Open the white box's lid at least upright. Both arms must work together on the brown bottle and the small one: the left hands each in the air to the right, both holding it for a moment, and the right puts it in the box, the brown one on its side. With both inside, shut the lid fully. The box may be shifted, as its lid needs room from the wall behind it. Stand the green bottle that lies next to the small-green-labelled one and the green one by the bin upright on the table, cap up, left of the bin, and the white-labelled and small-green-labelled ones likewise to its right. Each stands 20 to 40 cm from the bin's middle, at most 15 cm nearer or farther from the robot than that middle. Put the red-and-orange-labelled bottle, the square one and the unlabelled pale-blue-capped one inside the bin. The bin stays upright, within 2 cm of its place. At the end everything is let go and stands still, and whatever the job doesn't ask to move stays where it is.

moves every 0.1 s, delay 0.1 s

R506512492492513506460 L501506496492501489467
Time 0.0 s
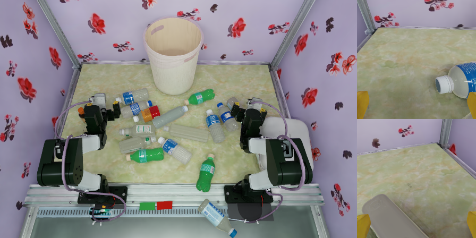C561 R589712389527532591596500472093 L419711392489534593599504510094

R512524484483526512460 L501512492484503478467
R512518479481533514460 L494502488479501473482
R511503477483535514460 L488483487479498473500
R511491468486534512460 L480473481479496483500
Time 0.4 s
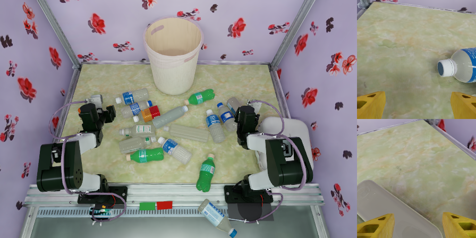C561 R590719386538548579589503455035 L416715389494550586599491512061

R511487460487532510475 L474475471477495493500
R510485450486530508492 L467485461475492501500
R509484443486528507500 L464489457474490506500
R509480436486528506500 L467493461477490507500
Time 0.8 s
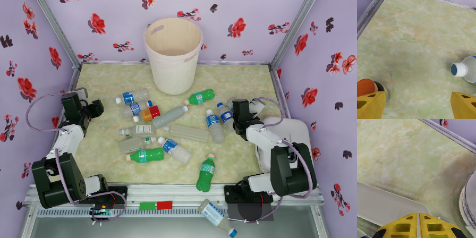C561 R590715378549562561574506433000 L405706384491565575596486523061

R509477431486527505500 L469493466481490507500
R509473430487527504500 L476493474486492506500
R508470430488526503500 L481491481490494505500
R507470438490523502500 L488489491496496505500
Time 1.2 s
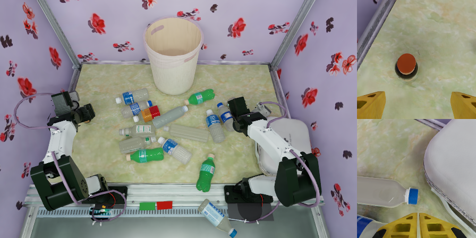C561 R589710363554574541557505418000 L398706375482577561594495534061

R506471446492519501500 L491487497499498504500
R506476459495514499500 L493487500501499504500
R505480470497509499500 L493486501501499503500
R505485479498505498500 L493486501502499503500
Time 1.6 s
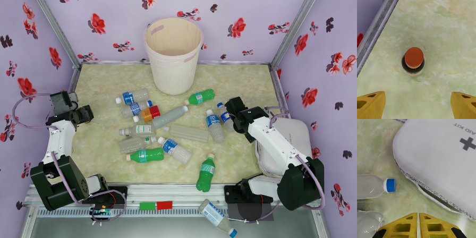C561 R588704352556577529544502410000 L397707373480579558594497535061

R505487485498503498500 L493486501502499504500
R504488489 L494486501502499504500
R503488491 L494486502502499504500
R503489492 L494487502502500503500
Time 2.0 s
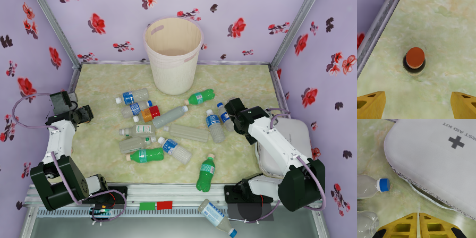C561 R589703349557578526541500409000 L396706373480579558593498536061

R503489492 L496489501
R503491493 L498494499
R503494494 L501498499
R503497496
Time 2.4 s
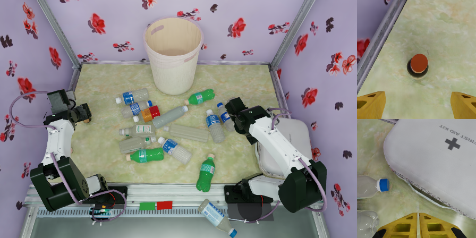C561 R589701348557578526540501408000 L395703374478578559593500536061

R502498498
R501498500
R501499501
R501499502
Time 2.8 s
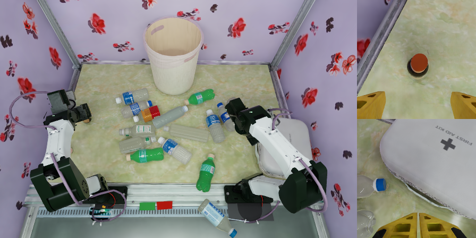C561 R589700347558578524540499408000 L395703374478578559593500536061

R501499502
R501499502
hold
hold
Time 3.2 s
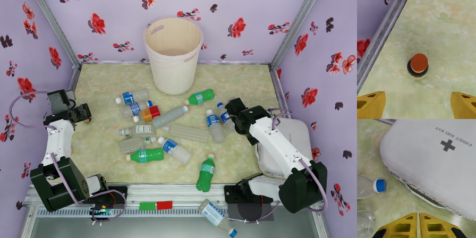C561 R589700347559577525540499408000 L395703374478578559593500536061

hold
R499512501502504503500 L497505509502500501500
R499524501504509507500 L493510519504500501500
R500545498503513509500 L490522527503500501500
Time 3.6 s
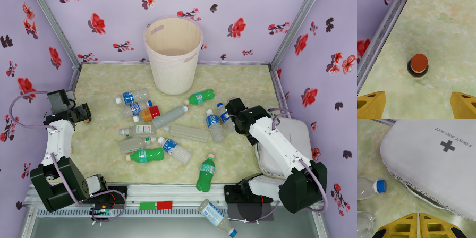C561 R589700347559577525539500408000 L395703374478577559593500536061

R501562494500515511500 L488534531
R502565493498513510500 L490537527
R501562496498510509500 L491534522501500500500
R500549498498505507500 L494529516500499500500
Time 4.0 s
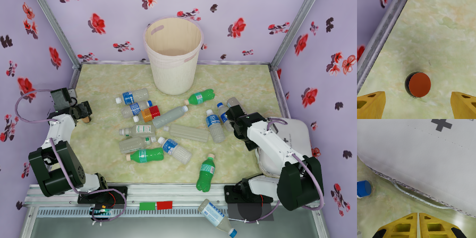C561 R592714344559579518528501404000 L391710382477577560593500536061

R500539499498502505500 L496528512
R506527500498500504500 L498523506
R512520499497498504500 L500519502499500499500
R518516498496498504500 L501516499
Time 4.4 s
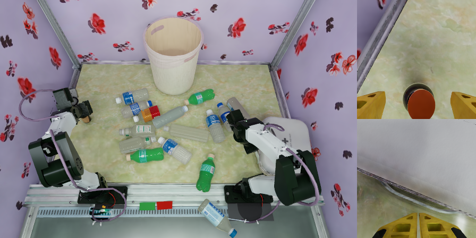C561 R594723344558580516524502403000 L390714386477576560593500536061

R518513499497496504500 L501517498
R518511500498495504500 L502517498497500498500
R519512499497495503500 L502518498497500498500
R520512497497496503500 L502518498497500498500
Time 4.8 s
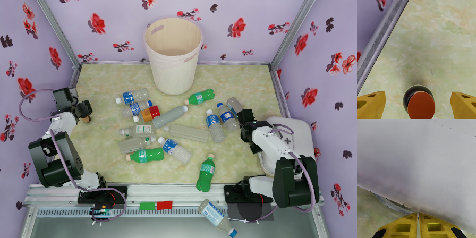C561 R601724344557581515523502403000 L390714386477576560593500536061

R522512496497498502500 L502516497497500498500
R519510493497500499500 L502509498
R513508494498500498500 L501502500
R508502496498499498500
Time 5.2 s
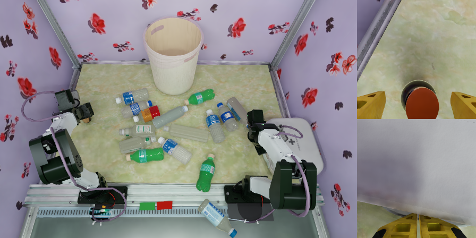C561 R605726343554584513523500403000 L390719385478578558593500536061

R509499495
R510494495
R511488496
R512482496498500497500
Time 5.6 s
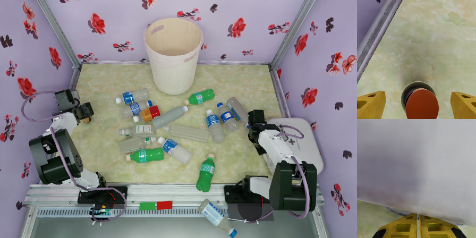C561 R605725343552584513524500403000 L390718385477578558593500536061

R513477495498500496500
R515474495497500495500
R516472496498501495500
R517470496498501494500
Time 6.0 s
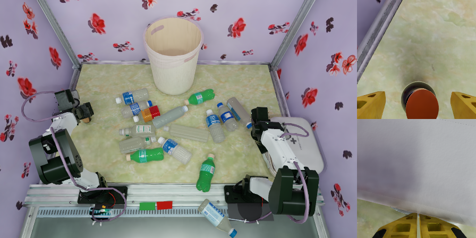C561 R605720343550585514525501403000 L390718385477578558593500536061

R518469496498501494500
R521468495499503493500
R522468493499505493500
R510470495502507491500
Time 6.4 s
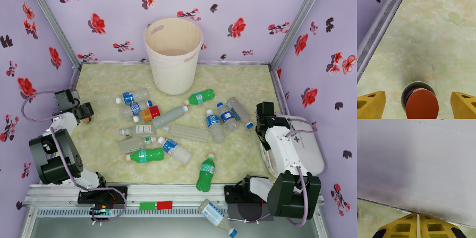C561 R606712343549586514525501403000 L390718385477578558593500536061

R498471498504508489500
R490488503508502481500
R483506507511495477500
R488526502509495479500
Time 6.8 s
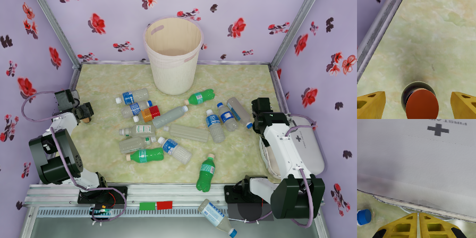C561 R604704344559578518526503403000 L390718385477578558593500536061

R495534501509496483500
R499537500508497487500
R497540498504496489500
R498529499503497493500
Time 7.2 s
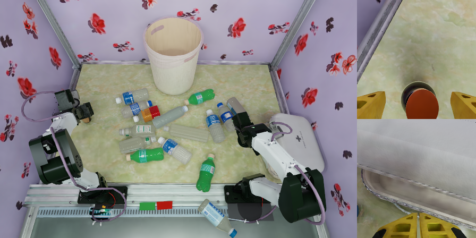C561 R601715342570566526535499406000 L390718385477578558593500536061

R499517502503499496500
R501507503504501498500
R501506501503501499500
R501508499
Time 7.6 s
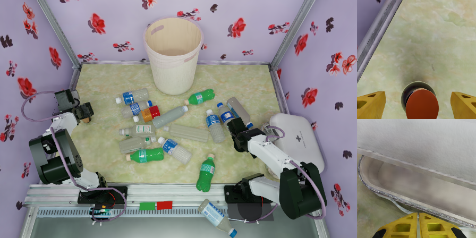C561 R600719343573563529537500407000 L390718385477578558593500536061

R501508498
R501507498
R500505499
R500502499
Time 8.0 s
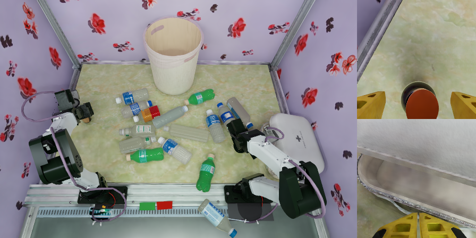C561 R600720342573562529536500407000 L390718385477578558593500536061

hold
hold
hold
R508501507499496498500 L500500500500500500460
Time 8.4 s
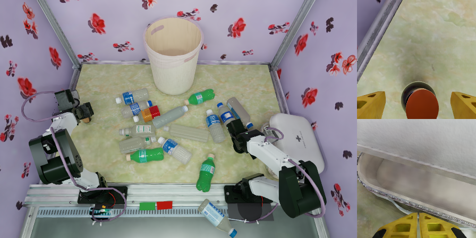C561 R600720342573562529536500407000 L390718385477578558593500536061

R516502514500492497500 L500500500500500500460
R527502512499492496500 L500500500500500500460
R532498510499493495500 L500500500500500500474
R527479509499492494500 L499500500500500500474
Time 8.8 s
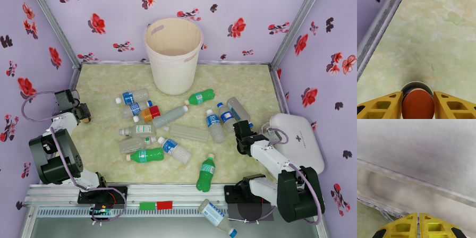C561 R607723342575560528537497407000 L390718385478578558593500536027

R522462510500491493500 L499500500500500500474
R519448514502488492500 L500502499
R521442516504487491500 L501503497499500500490
R525440519504485497500 L502495495497500499490
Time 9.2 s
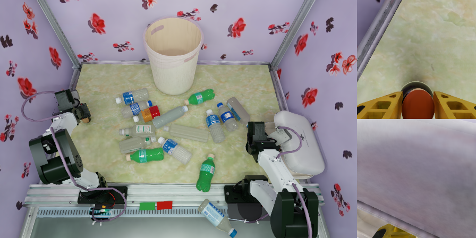C561 R615715341578554531540494409000 L390718385478578558593500536027

R528441521503484502500 L503486493496500499490
R535441521503484504500 L508471494496502497490
R539444522504483504500 L514455497497505497490
R543453520503484503500 L534440510502514495490
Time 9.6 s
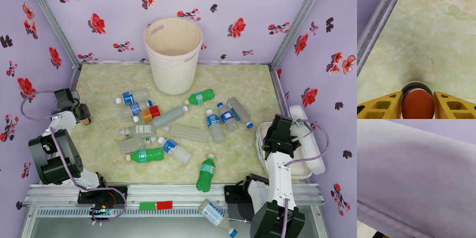C561 R627700341577555532542496409000 L391718383480582553593500536027

R547459520503484503500 L554428524508523493490
R542467519504486501500 L573430531511530491490
R537468518506487499500 L583438530511534489490
R527471518507488497500 L587447523510536490490
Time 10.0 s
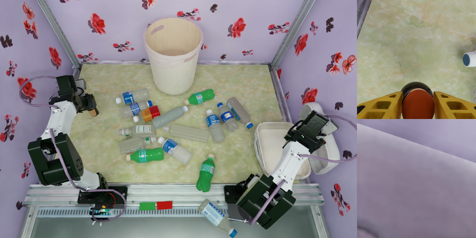C561 R643695339571563530542495409000 L406704389496583556598492518027

R523473516507490496500 L588452519509537490490
R515475516507492495500 L589457513509537492490
R510476515508493495500 L590462508509537493490
R506476515508493495500 L591466499510537494490
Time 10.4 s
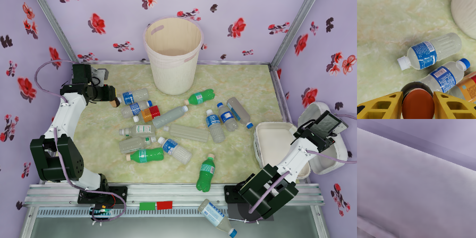C561 R649694339570565531544496410000 L433694394524579556597482484027

R506476515508493495500 L591466494512537494490
R506476515507493495500 L590464489514537494490
R507476514507493495500 L590463487516538493490
R506478513507494495500 L590460486518537493490
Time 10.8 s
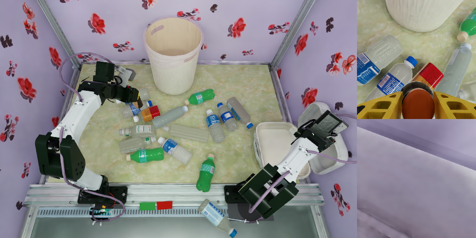C561 R649694340569565533545497411000 L461690389546576546584479451027

R505480511506496495500 L590459485520537492490
R503485508505497496500 L591456484523536490490
R502492504503499497500 L591454484525535488490
R500497501 L587454483526533487490
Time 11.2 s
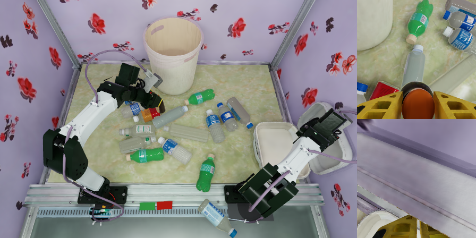C561 R650689343570560539549500413000 L487687380562571532561481423027

L583453483526530486490
L571454486524525486490
L562455488522522486490
L547458494519517487490
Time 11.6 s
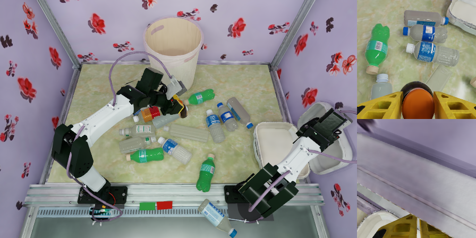C561 R650689344570560539549500413000 L510685372574564522537488408027

L536461496516513488490
L525463500514509489490
L518464503513507490490
L515464505512506490490
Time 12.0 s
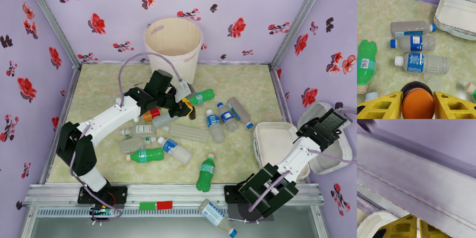C561 R650689344570560539549500413000 L517684369577561518529492405027

L513465505511506490490
L513465505511506490490
L513465505511506490490
L511469504510505491490
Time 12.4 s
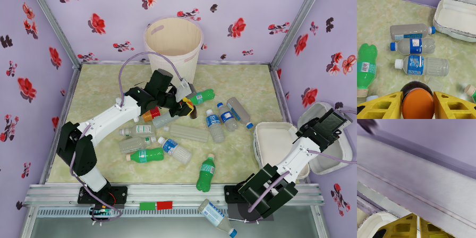C561 R650688344570559540550500413000 L518682369579559518527494404027

L508478503507503494490
L504490501504502497490
L501496500
hold
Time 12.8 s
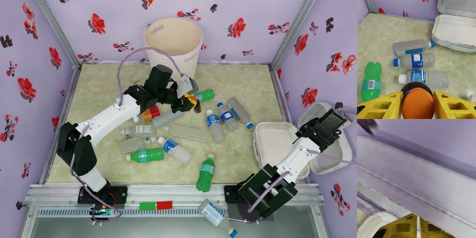C561 R650688344570559540550500413000 L521675370583552520523499403027

hold
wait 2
R488505495499501501500
R475508491498503502500
R453512497499495503500
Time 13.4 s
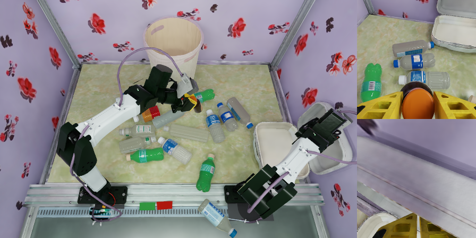C561 R649687343571557540549500413000 L521675370583552519523500403027

R435520505499487507500
R422527519499470509500
R415529531499458510500
R412527536500450509500
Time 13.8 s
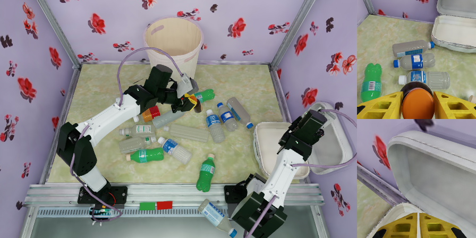C561 R632683348566548557563504423000 L521675370583552519523500403027

R408524540501444507500
R407518536504443503500
R406511533507442500500
R405506527510442498500
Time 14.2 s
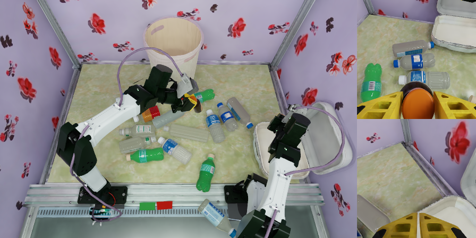C561 R608687361530544584592509462000 L521675370583552519523500403027

R405502521512442496500
R406499513515442495500
R406497507517443493500
R408496498519444492500
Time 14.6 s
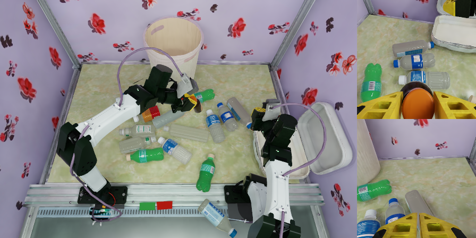C561 R582684369484529595599505515000 L521675370583552519523500403027

R410499492519445492500
R417501485519449492500
R422502479519452493500
R434505477516459494500
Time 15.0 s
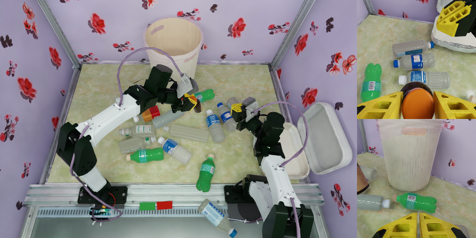C561 R557682369442513581580488559000 L521675370583552519523500403027

R444508477513465495500
R460512480507474496500
R470516483501480497500
R482519487497486498500
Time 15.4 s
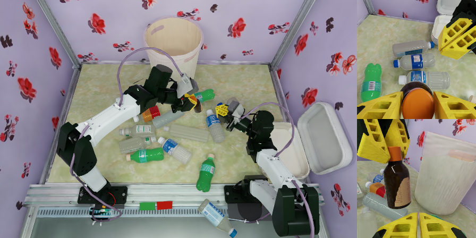C561 R541680365422504562559473576000 L521675370583552519523500403027

R487521490493490498500
R491522492492492498500
R492522492491493499500
R492522492490493499500
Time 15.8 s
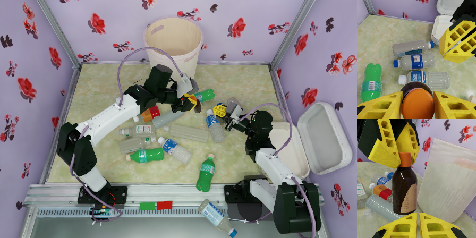C561 R539680365419502559555469577000 L521675370583552519523500403027

R492523492489493499500
R494521493490494499500
R496517495491496499500
R498514497493498499500
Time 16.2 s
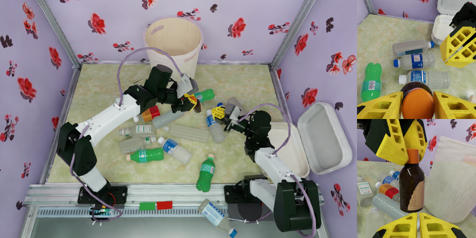C561 R538682363416504555552471581000 L521675370583552520523500403027

R499509499494499499500
R500506500496500499500
R500503500
hold
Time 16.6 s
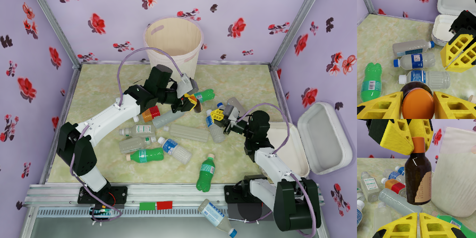C561 R537686362416508553550476583000 L521675370583552520523500403027

R500497501
R501496501
R501495502
R501495502
R501495501
R501495501
R501495501
R501496501502500500540
R500496501502500500540
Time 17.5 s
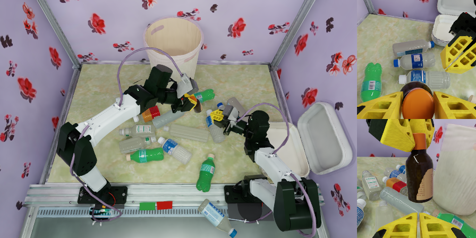C561 R537686362415509553550477584007 L521675370583552520523500403027

R500496501502500501540
R500496501502500501528
R500496501502500501520
R500496501502500500506
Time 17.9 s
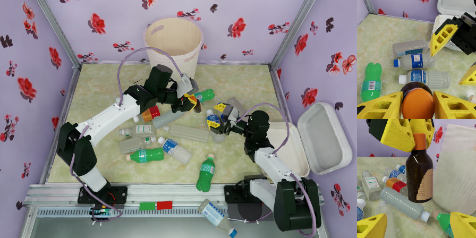C561 R537686362415509553550477584063 L521675370583552520523500403027

R500497501
R500497501
R500498501
R501498502501501501500
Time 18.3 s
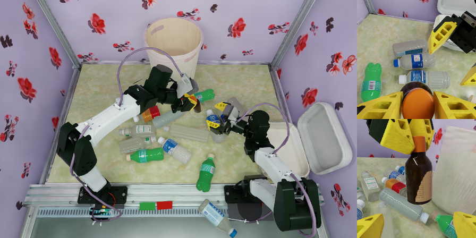C561 R537686362415508553550476583066 L521675370583552520523500403027

R502497503501502501500
R494498511501504501500
R485500518500505501500
R474503524499504501500
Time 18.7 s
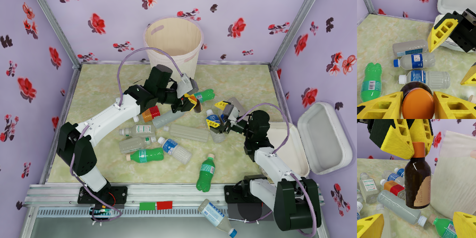C561 R536684363415506552549473583066 L521675370583552520523500403027

R470503527498504501500
R474503525499505501500
R478502522499505501500
R483503517498504501500
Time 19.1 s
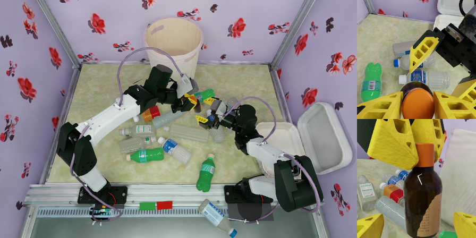C561 R525686369414507551547474584066 L521675370583552520523500403027

R484504514497503501500
R491504510497503501500
R496504507498503501500
R500504505498503501500
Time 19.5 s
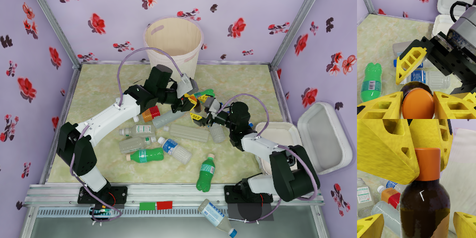C561 R521686372414507551547474584066 L521675370583552520523500403027

R500504505498503501500
R500505504497502501500
R500506504496502500500
R500505503497502500500
